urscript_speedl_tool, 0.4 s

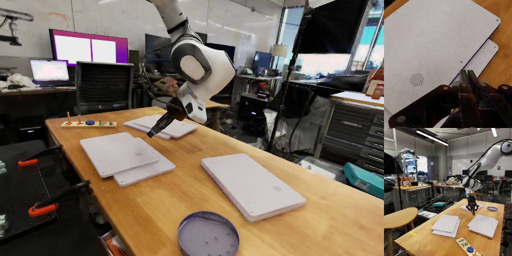R -117 263 639, -65 74 15, 19 -3 98, 2. Camera 333, 3 34 94, 100 -8 0

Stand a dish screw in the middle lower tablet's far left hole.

speedl(in_tool([0.047, 0.157, 0.079, 0.26, 0.33, -0.25]), a=5)
rq_move(255)
